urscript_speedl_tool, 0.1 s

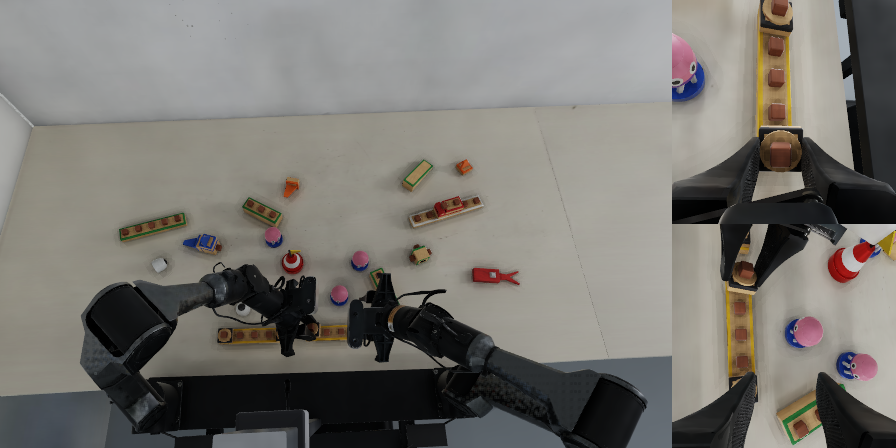R 66 896 191, -40 87 30, 4 -31 95, 45. L -51 966 170, 53 82 -23, 0 -27 -96, 30. Camera 1013, 1 92 40, 100 -1 0

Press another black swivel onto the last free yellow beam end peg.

speedl(in_tool([0.000, 0.000, 0.000, 0.00, 0.00, 0.00]), a=5) # right
rq_move(136) # right
speedl(in_tool([0.004, -0.001, 0.006, 0.28, -0.28, 0.05]), a=5) # left
rq_move(255) # left
